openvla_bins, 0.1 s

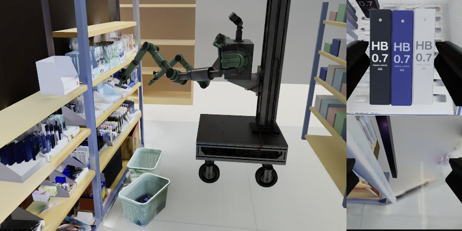R -202 -272 2597, -74 60 30, 10 -34 94, 75. L -366 -217 2136, -57 73 38, 19 -34 92, 58. Base. Camera 1194, 0 -94 -34

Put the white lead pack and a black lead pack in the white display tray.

128 128 128 128 128 128 255 128 129 128 128 128 128 181 128 128 128
